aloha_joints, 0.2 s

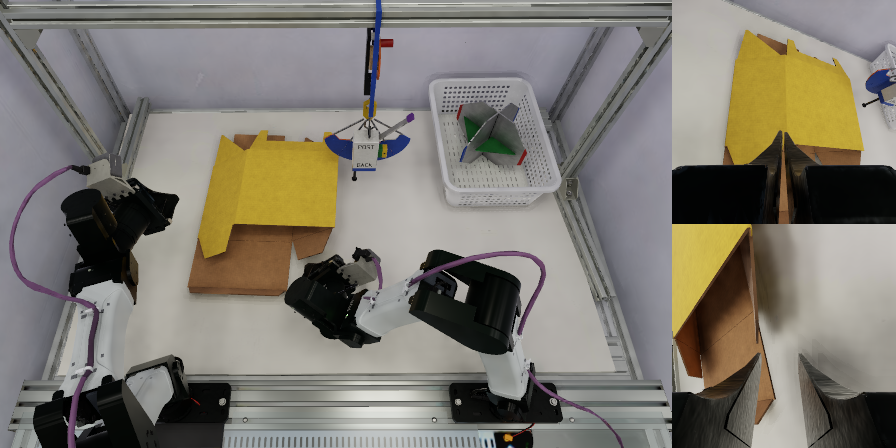R joints 68 114 50 18 53 91, 265 52 39, 90 9 -43, -27 -66 -70, 31. L joints 18 56 34 4 29 -22, 332 318 220, 95 -18 -27, -4 -88 48, 0. Camera -167 1 954, 51 1 -86, 0 -100 -1
[0.314, 0.969, 0.597, 0.076, 0.500, -0.379, 0.00, 1.191, 1.992, 0.875, 0.308, 0.931, 1.586, 0.37]

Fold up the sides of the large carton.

[0.482, 1.064, 0.729, -0.069, 0.879, 0.057, 0.01, 1.184, 2.000, 0.867, 0.443, 0.994, 1.535, 0.36]
